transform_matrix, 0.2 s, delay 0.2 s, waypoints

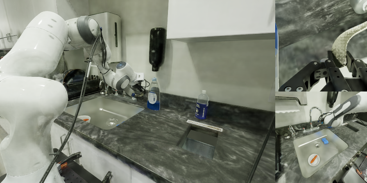R 800 109 95, 73 -3 -68, 30 91 28, 27. Camera -100 -441 395, 80 54 -27, 56 -83 0
matrix: -0.611 0.299 0.733 0.800 0.409 0.912 -0.031 0.109 -0.678 0.281 -0.679 0.095; gripper: 0.027

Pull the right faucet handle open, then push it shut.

matrix: -0.489 0.501 0.714 0.754 0.651 0.754 -0.084 0.116 -0.580 0.424 -0.695 0.093; gripper: 0.001
